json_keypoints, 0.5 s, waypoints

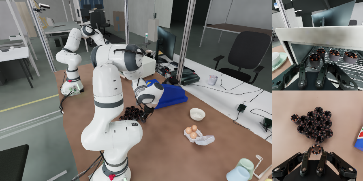R 359 -252 38, -11 27 -96, 93 36 -1, 44. L 696 606 88, 87 39 -29, 41 -91 0, 56. Camera -126 -927 853, 43 71 -55, 86 -52 0
{"right": {"points": [372.4, -284.2, 152.9, 329.6, -263.5, 38.3, 388.8, -240.5, 37.9]}, "left": {"points": [591.0, 558.8, 123.1, 711.4, 571.0, 88.4, 680.1, 640.5, 88.1]}}

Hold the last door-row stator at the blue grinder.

{"right": {"points": [371.3, -285.0, 154.8, 347.3, -256.3, 40.2, 368.8, -248.0, 40.1]}, "left": {"points": [588.4, 558.4, 122.8, 708.7, 570.7, 87.5, 677.3, 640.4, 87.5]}}
